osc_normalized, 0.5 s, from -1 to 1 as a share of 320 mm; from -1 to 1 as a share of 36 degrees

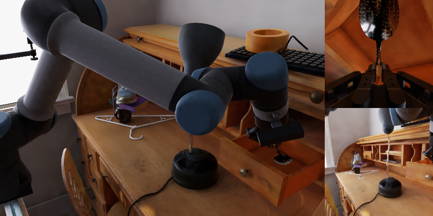R 653 -456 240, 52 19 -83, -74 58 -33, 9. Camera 68 -836 622, 48 78 -41, 85 -52 0

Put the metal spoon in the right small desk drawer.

[0.006, -0.008, -0.064, 0.337, 0.152, -0.073, 1.00]
